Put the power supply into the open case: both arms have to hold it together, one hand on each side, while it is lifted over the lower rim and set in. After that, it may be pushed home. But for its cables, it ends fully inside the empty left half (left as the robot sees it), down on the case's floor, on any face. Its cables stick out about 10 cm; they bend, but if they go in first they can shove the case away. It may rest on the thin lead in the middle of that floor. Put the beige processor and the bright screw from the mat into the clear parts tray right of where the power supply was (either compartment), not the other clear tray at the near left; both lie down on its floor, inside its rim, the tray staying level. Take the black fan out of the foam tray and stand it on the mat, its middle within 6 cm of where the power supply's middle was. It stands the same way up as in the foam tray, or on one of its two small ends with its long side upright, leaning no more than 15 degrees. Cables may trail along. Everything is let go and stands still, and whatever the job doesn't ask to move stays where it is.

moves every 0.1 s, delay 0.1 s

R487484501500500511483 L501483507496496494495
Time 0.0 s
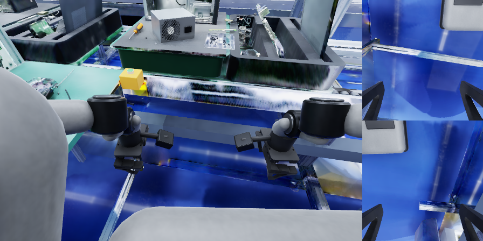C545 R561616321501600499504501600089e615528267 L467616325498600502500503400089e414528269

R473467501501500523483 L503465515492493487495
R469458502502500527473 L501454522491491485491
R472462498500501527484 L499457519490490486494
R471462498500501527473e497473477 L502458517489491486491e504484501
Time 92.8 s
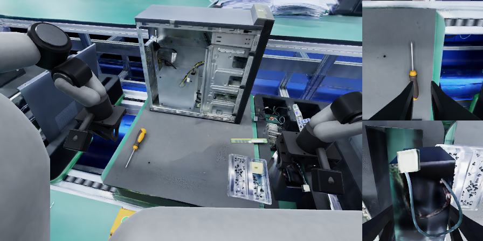C545 R571603309500600500401500516058e613507250 L454597328501600500402501522020e417516266

R484501507
R484501506
R484501506
R484501506
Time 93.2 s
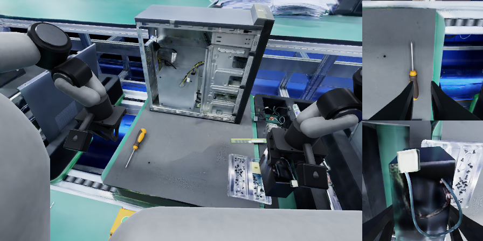C545 R566603311500600500401500516058e612508254 L454597328501600500402501522020e417516266

R485501506
R485501506500501500490
R485501506
R485501506
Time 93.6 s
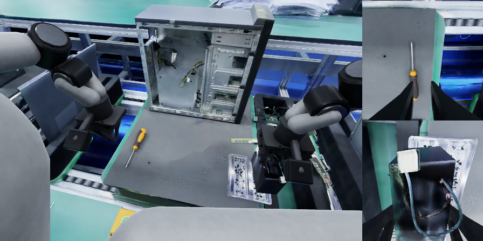C545 R561603314500600500401500516058e611509259 L454597328501600500402501522020e417516266

R484501506
R485501507
R485501507
R485501507
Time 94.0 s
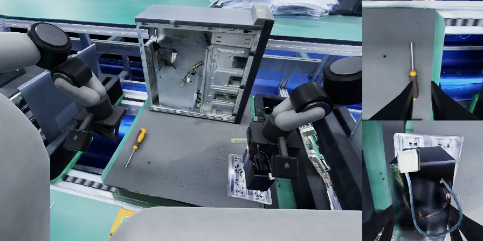C545 R555603316500600500401500516058e610510263 L454597328501600500402501522020e417516266

R487501506500501500490
R488501507
R487502508
R486502508
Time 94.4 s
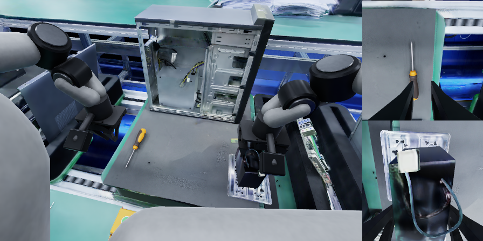C545 R549602318500600500401500516058e609511267 L454597328501600500402501522020e417516266

R486501507500502500490
R486501508
R486501508
R486502508
